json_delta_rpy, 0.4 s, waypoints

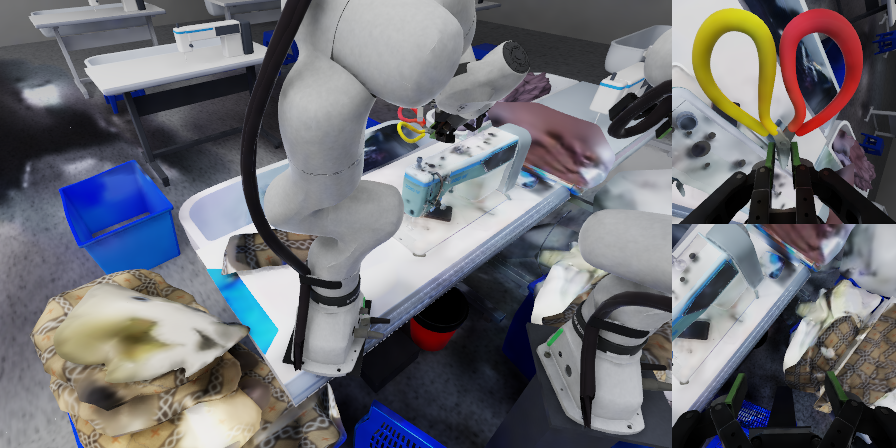R 348 -335 377, 45 0 -89, 0 -100 0, 86. L 458 85 290, 59 31 -75, 75 13 65, 17. Camera -525 168 739, 75 15 -64, 20 -98 0

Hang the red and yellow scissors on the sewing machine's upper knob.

{"left": {"position": {"x": -39.8, "y": -38.7, "z": 29.8}, "rotation": {"roll": 14.9, "pitch": -2.4, "yaw": -2.5}, "grip": 0.00}}
